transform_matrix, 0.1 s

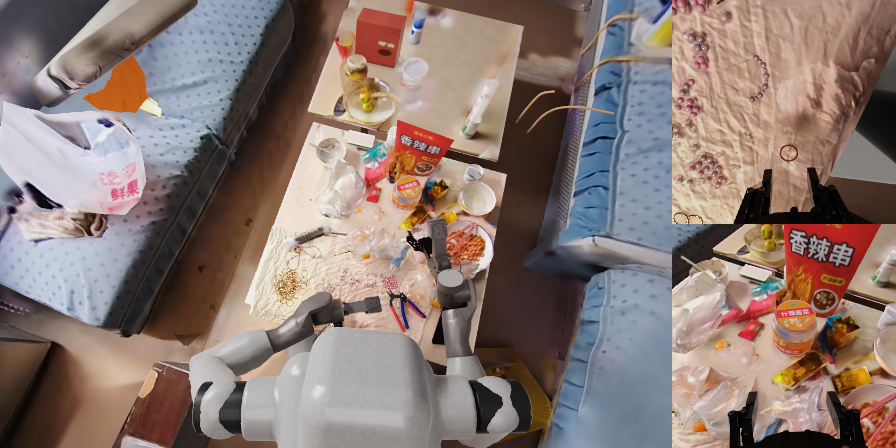R 463 -235 203, 80 12 -59, 15 -99 0, 70. L 220 30 60, 2 -13 -99, -98 -18 0, 36. Camera 61 29 1389, 34 1 -94, -1 -100 -1
right matrix: 0.581 0.149 0.800 0.463 0.089 -0.989 0.119 -0.235 0.809 0.002 -0.588 0.203; gripper: 0.070
left matrix: 0.176 -0.984 0.021 0.220 -0.975 -0.177 -0.133 0.030 0.135 0.003 -0.991 0.060; gripper: 0.036

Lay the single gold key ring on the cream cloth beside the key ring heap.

left matrix: 0.174 -0.985 0.005 0.221 -0.984 -0.174 -0.045 0.029 0.045 0.003 -0.999 0.045; gripper: 0.035
